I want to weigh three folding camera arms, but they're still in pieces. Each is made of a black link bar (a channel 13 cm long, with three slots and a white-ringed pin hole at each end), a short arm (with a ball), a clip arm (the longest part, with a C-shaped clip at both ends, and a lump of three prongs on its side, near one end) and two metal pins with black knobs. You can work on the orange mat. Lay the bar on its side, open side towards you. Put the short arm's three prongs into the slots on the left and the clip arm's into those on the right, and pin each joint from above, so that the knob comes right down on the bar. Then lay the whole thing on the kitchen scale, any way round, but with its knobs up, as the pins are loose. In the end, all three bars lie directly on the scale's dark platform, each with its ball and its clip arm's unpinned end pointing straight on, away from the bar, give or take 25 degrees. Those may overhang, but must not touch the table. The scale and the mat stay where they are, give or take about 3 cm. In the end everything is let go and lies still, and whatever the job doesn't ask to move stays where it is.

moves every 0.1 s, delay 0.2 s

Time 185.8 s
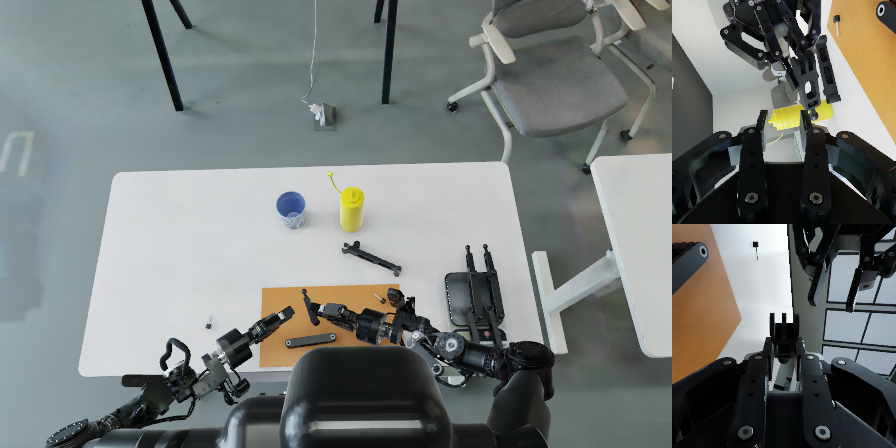C566 R482784321408526530475403504021e585731280 L471773319580519557472596508032e386724245

R476494495515470488490 L503469505542522526500
R477495495513475490490 L502468506542522525500
R483497495509483493490 L495478504542524524500
R487496495506488496490 L488488502541526524500
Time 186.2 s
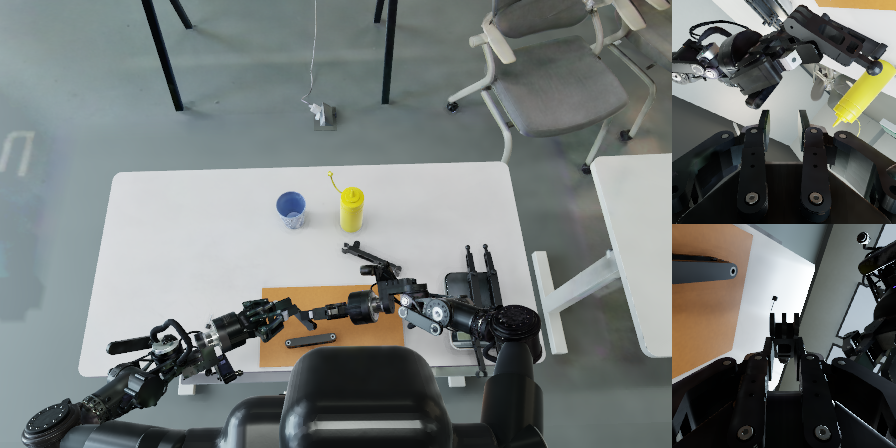C566 R476783317409541494462413469021e577720293 L473761319588522542453555569030e381716251

R494499496503494498490 L483507501539526525500
R497499499 L483517500538526524500
L483524499535527524500e501486520
L485525498533527525500e501483520
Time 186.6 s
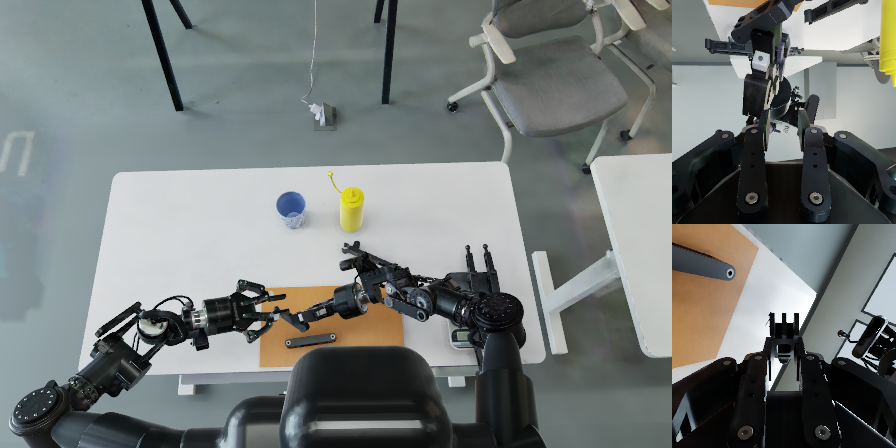C566 R471781316413547485463417457021e570717297 L470758319591533526474497596030e380709257

Re502506497 L485522500528524523500
Re502506496 L488519500522521519500
L492516499515515514500
L496510499510509508500e501490508
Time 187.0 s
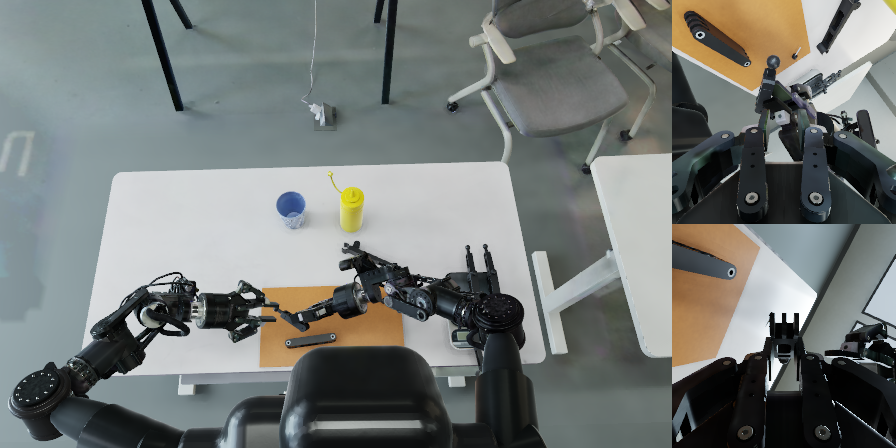C566 R471781316413547485463418456021e570717297 L462771317580559512526449582030e380704264

L499505498505504504500e500490506
L499499501
L500498502
hold
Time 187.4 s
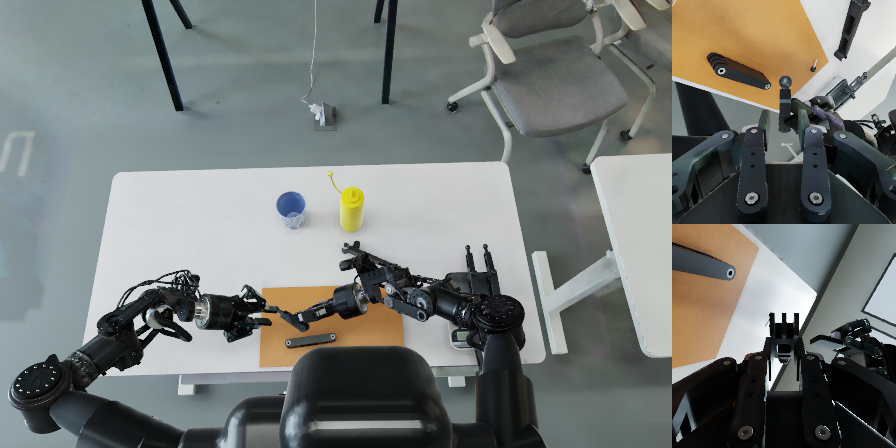C566 R471782316413547485463418457021e570718297 L460776316574566510541443572030e381702266

hold
hold
L507506502
L514513503501501500500
L518515502
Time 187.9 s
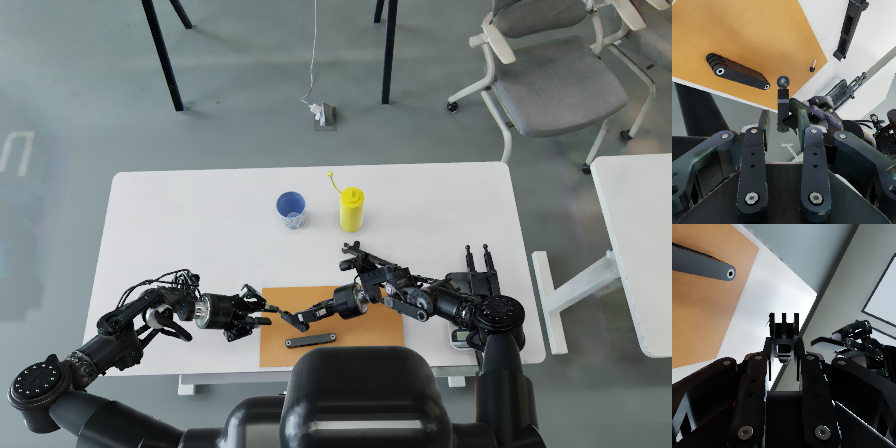C566 R471782316413547485463418457021e570718297 L460776316574567511541443571030e381703267

L517515501e509507514
L513512500e507502513
L509507501
L505503501500500501476
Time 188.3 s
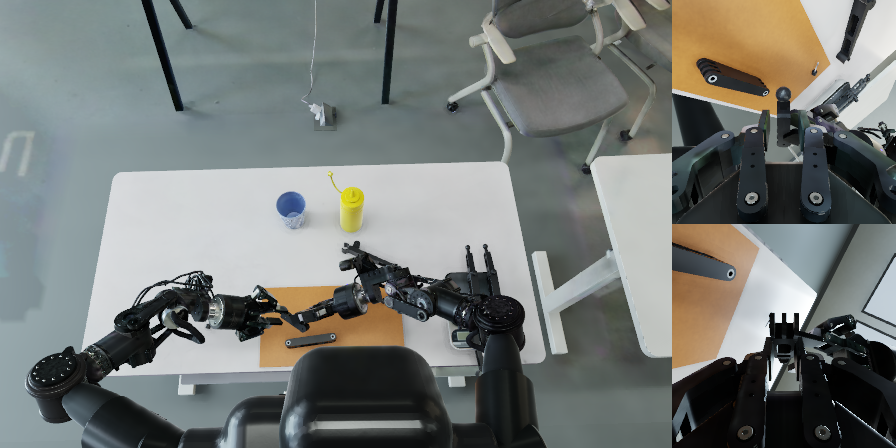C566 R471782316413547485463418457021e570718297 L466782317574566510541443571030e384706270

L503501500500500501476
L502500499500501500485
L502499499500501499492
L502499499500500499492
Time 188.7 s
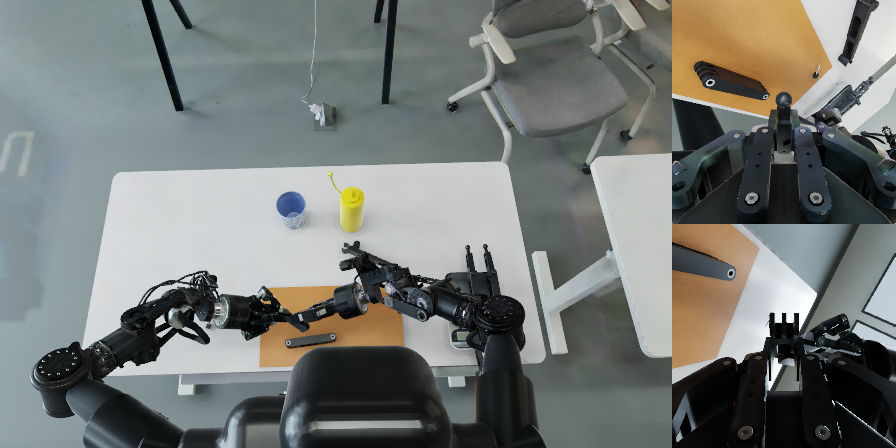C566 R471782316413547485463418457021e570718297 L467783318573567511542443571015e385707272

L502499499500500499492
hold
hold
hold
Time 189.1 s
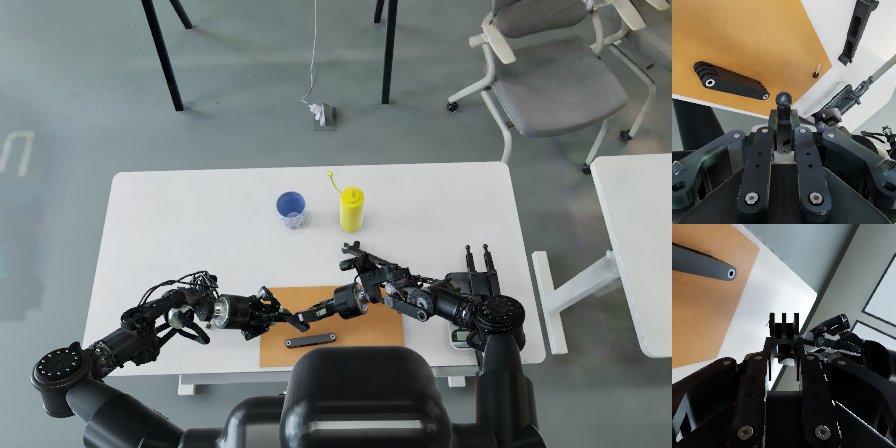C566 R471782316413547485463418457021e570718297 L467783318573567511542443571015e385707272

hold
R500499500500500500514
R500499500500500500514
R500500500500500500511
L498501501
L498501501
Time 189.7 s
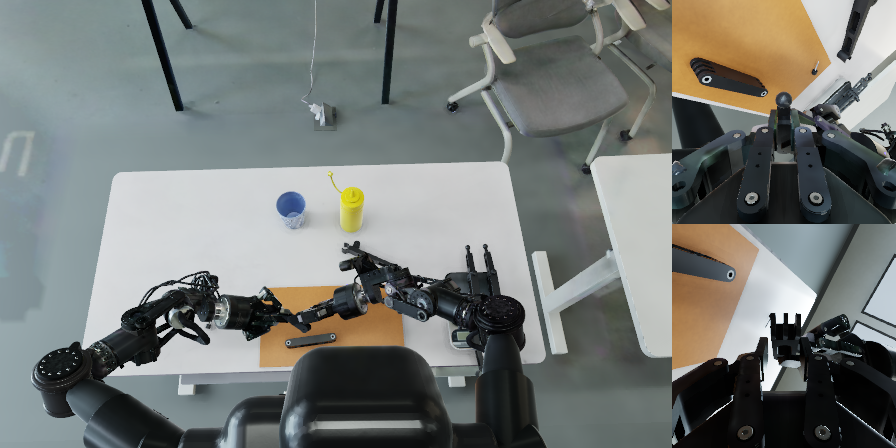C566 R471782315413547485463418457032e571718297 L468782317574566510542443570014e385707272

L498501501
hold
R508496502 L494506497497497502490
R515492503 L490511494495495502490
R526488504492506497500 L481518488490488504490
R533486503485512495500 L473523484485482506490
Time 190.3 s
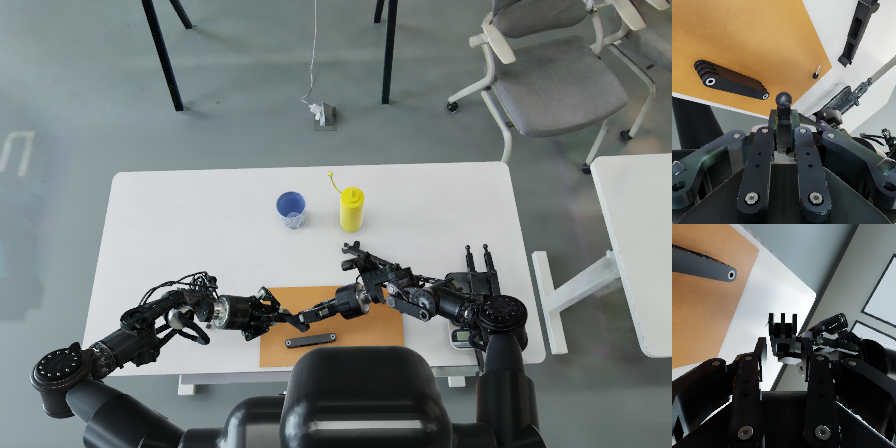C566 R473781316413547485463418457034e573717296 L467784317573567511540445573014e384707271

R533498500475521492500 L467526479480477507490
R530509495467528489500 L464527478477474508490
R524519489463529488500 L467531478477474509490e497494496
R518522492463529488500 L471533480478475509490e500499501
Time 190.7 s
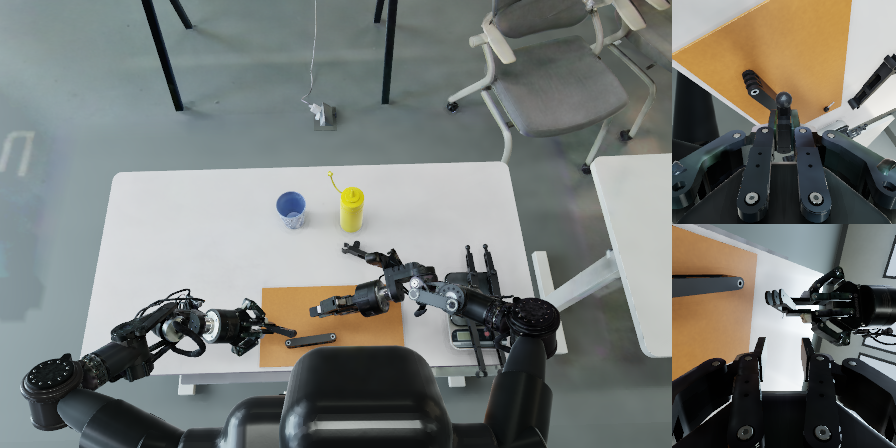C566 R485778317414551492449414493034e584714294 L456793311564576513519467593014e382706267

R512525491463529488500 L483533487484480507490
R509525491464529488500 L493533492488485505490
R505526491464529489500 L503527494493493502490
R503526492465528489500 L508519498
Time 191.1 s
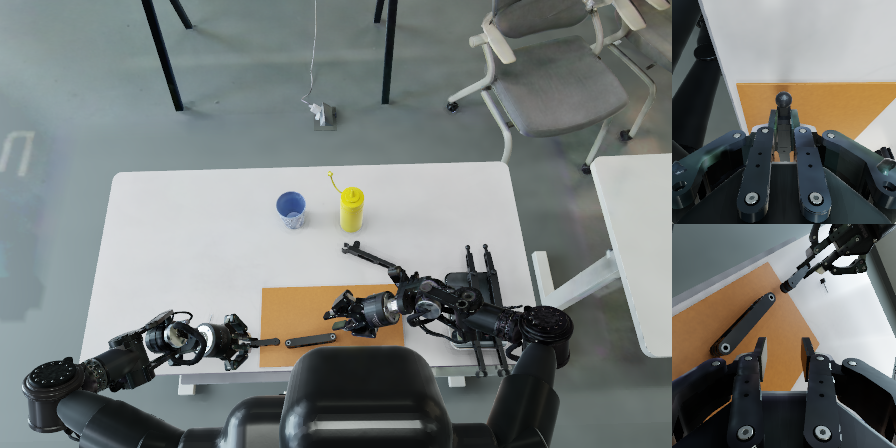C566 R492788314422563497448439561034e588715290 L446807305550586510489495599014e382707267

R501526493470524490500 L506509499
R499523494475520492500 L503503499
R499518495482514495500e487503505
R499514496488509497500e489499507
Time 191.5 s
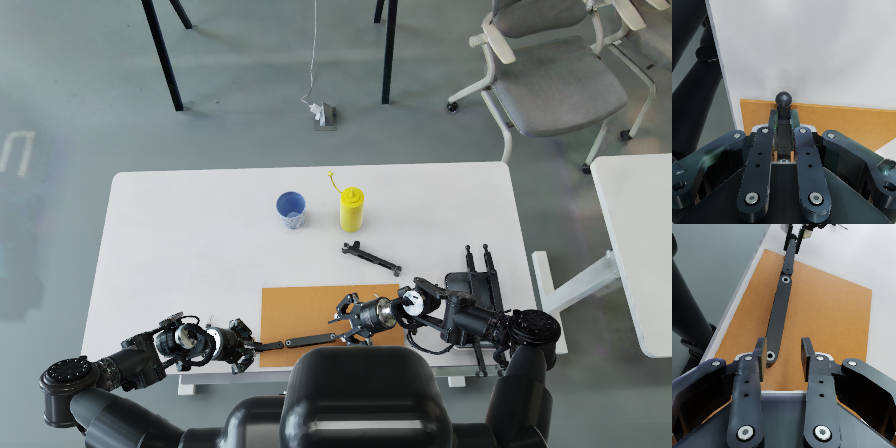C566 R494798311431572493474484595034e584720290 L447813304549587508485499599014e385712268

R500508500495504497500 Le501497504
R499502500 Le501496504
hold
hold
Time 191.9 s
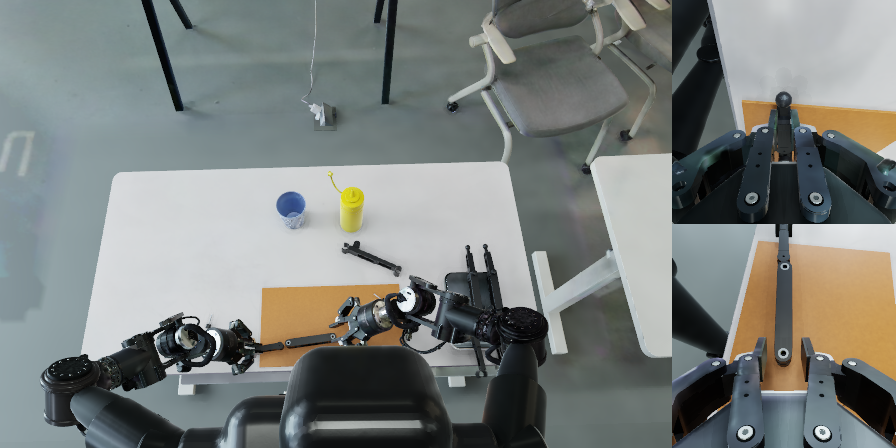C566 R494803310434574490485500599034e580721291 L447813303549587508485499599014e385712269

hold
hold
R493507499
R486515497500501500500
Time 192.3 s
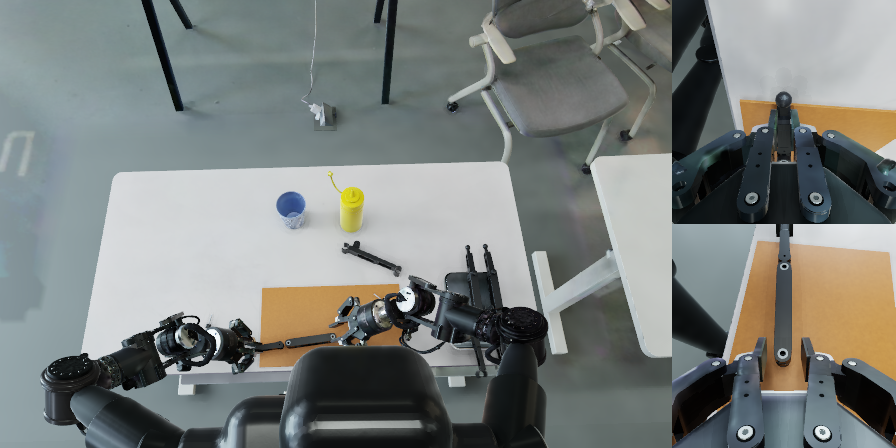C566 R494803310434574490486500599034e580721292 L447813304549587508485499599014e385711269

R484518495
R485517495
R489513497
R492509497
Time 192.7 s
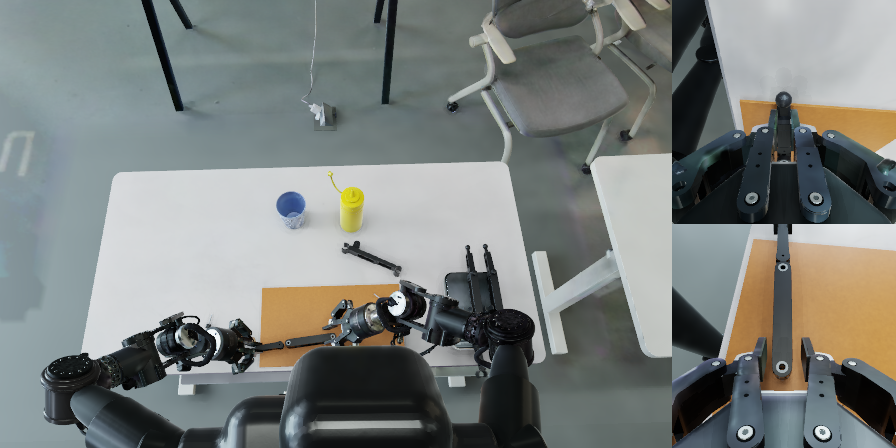C566 R489808309434574491487500599034e575724291 L447813304549587508485499599014e385711269

R496505498500500500474e495498503
R498502499500500500474e498496504
R500500501501500500484
R500500501501500501489
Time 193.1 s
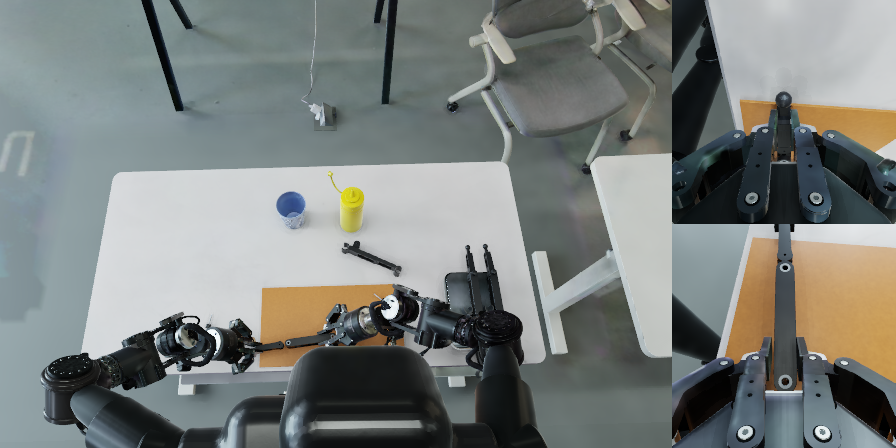C566 R486811308434574491487501599022e571726291 L447813304549587508485499599014e385711270

R501500499500500500489
R501501499500500500489
hold
R500501500
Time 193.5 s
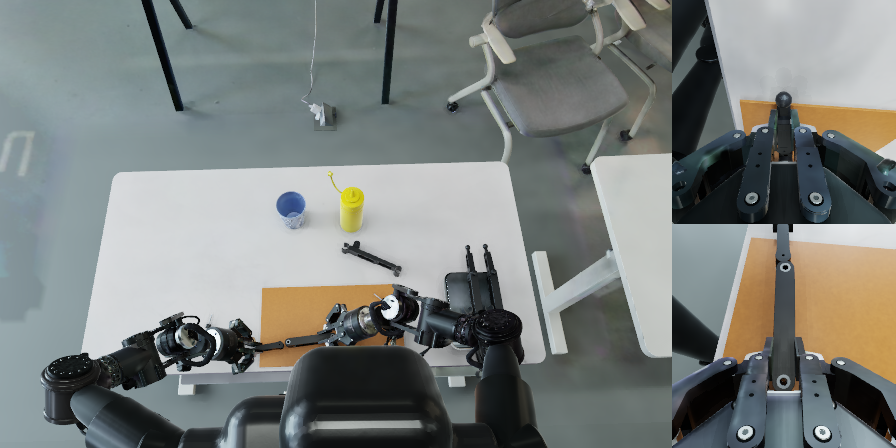C566 R486811309434574491487500599020e571725292 L447813304549587508485499599014e385711270

hold
hold
hold
hold
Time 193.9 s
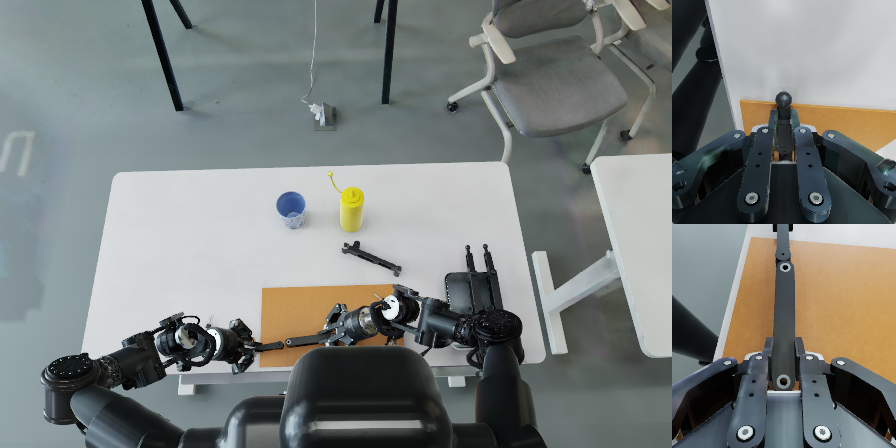C566 R486811309433574492487499599020e571725292 L447813304549587508485499599014e385711270

L500499502500501500490
L500499504500503500490
L502499503
L505500502
L506500500
L508500500
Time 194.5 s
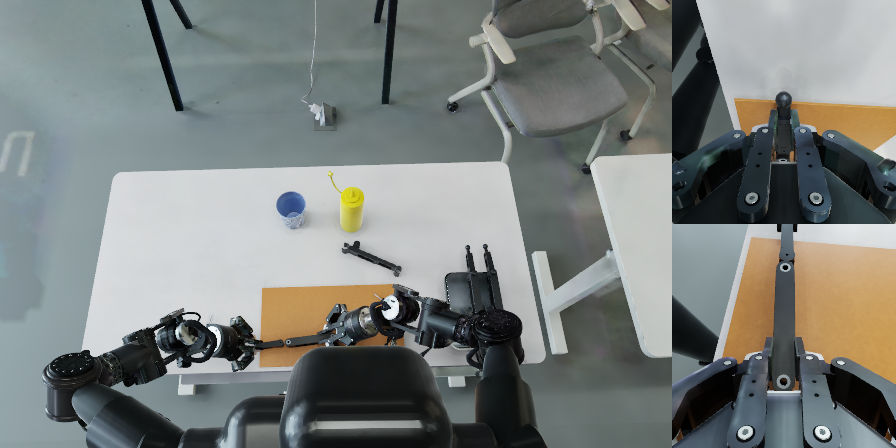C566 R486811309433574492487499599020e571725292 L448813305549587507487499599014e386711271

L505500500
L505500500
L505501501
L507500501
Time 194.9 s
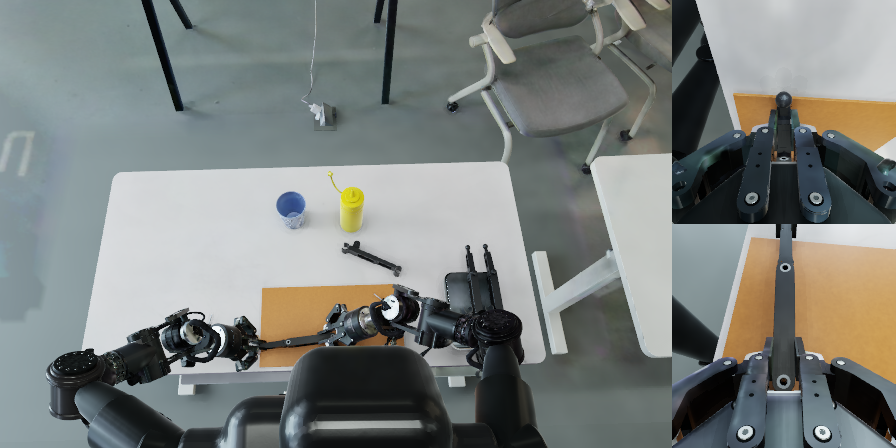C566 R486811309433574492487499599020e571725292 L450813305549587507488499599014e387712271

L507500500
L506499500
L504499500e502497505
L502499501e501497504
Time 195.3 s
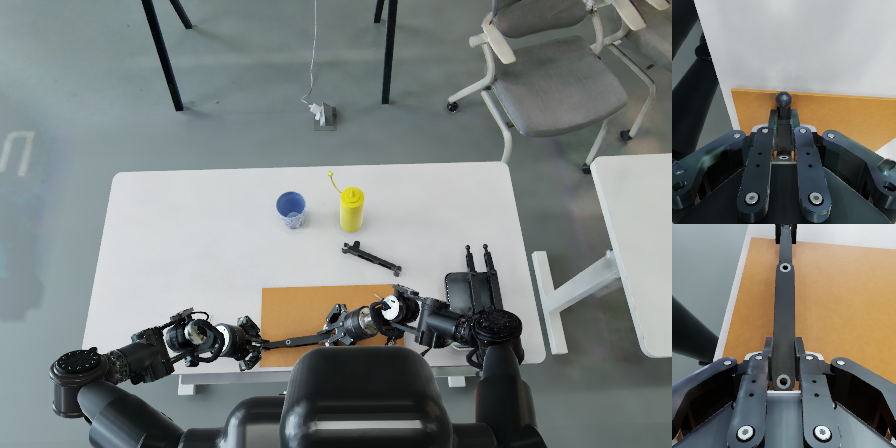C566 R486811309433574492487499599020e571725292 L452813305549587507488499599014e387713272

hold
hold
hold
hold
